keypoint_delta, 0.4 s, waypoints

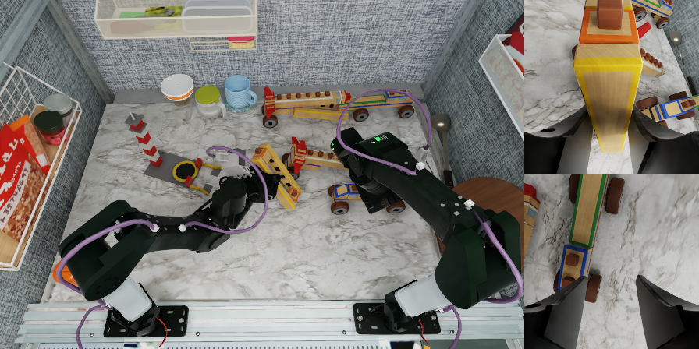R 272 720 385, 57 80 21, 26 7 -96, 53. L 10 730 454, 45 18 87, 75 -61 -27, 32. Camera 859, -2 84 54, 100 2 0

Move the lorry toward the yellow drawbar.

R537507562501517470474510456 L514517488467488515520456498
